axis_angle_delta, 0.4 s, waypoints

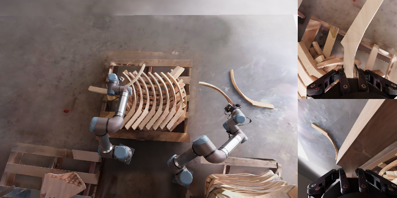R 785 -522 390, 60 14 -78, -57 76 -30, 38. L 572 594 342, -1 0 -100, 78 62 -1, 37. Camera -1 -15 2353, 28 13 -95, 35 -94 -3

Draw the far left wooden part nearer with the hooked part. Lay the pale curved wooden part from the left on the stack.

right position: 3.3 -16.7 -2.3; rotation: -0.60 -0.01 -0.80 16.1; gripper: 0.0
left position: 8.9 -14.9 0.0; rotation: 0.00 -0.01 -1.00 13.9; gripper: 0.0
